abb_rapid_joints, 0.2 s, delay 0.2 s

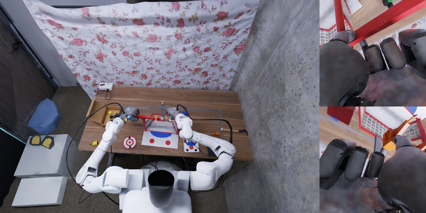R joints -12 -49 -57 -141 -39 -64 58, 507 -38 258, 0 25 -97, -99 13 3, 21, tips -38 -146 234, -39 -178 235, -13 -139 139, 5 -144 129, 24 -149 124. L joints 60 51 1 -130 34 11 -38, 527 187 235, 15 -26 -95, 99 8 13, 9, tips -50 159 220, -51 177 222, -25 148 130, -6 152 122, 13 163 111. Camera -184 -19 1426, 56 3 -82, 3 -100 -1
T_ROB_R: MoveAbsJ [-11.6,-48.7,-56.6,-140.8,-38.5,-64.1,58.4], vmax, fine, tool0;
T_ROB_R: g_MoveTo 21.0;
T_ROB_R: Set_thumb [-37.8,-146.3,233.9];
T_ROB_R: Set_index [-38.9,-178.0,234.9];
T_ROB_R: Set_middle [-12.9,-138.7,139.4];
T_ROB_R: Set_ring [4.9,-143.6,129.3];
T_ROB_R: Set_little [24.0,-148.7,123.8];
T_ROB_L: MoveAbsJ [59.9,51.3,1.0,-130.0,34.5,11.3,-37.6], vmax, fine, tool0;
T_ROB_L: g_MoveTo 9.0;
T_ROB_L: Set_thumb [-50.0,158.7,219.9];
T_ROB_L: Set_index [-51.4,176.6,222.0];
T_ROB_L: Set_middle [-24.9,147.8,130.1];
T_ROB_L: Set_ring [-5.6,151.8,121.9];
T_ROB_L: Set_little [12.6,162.6,111.0];

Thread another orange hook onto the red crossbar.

T_ROB_R: MoveAbsJ [-9.4,-46.4,-60.2,-139.5,-41.3,-65.8,59.5], vmax, fine, tool0;
T_ROB_R: g_MoveTo 0.0;
T_ROB_R: Set_index [-38.8,-177.9,234.9];
T_ROB_L: g_MoveTo 0.0;
T_ROB_L: Set_thumb [-50.2,158.3,220.1];
T_ROB_L: Set_index [-51.1,175.8,221.7];
T_ROB_L: Set_middle [-24.9,147.9,130.0];
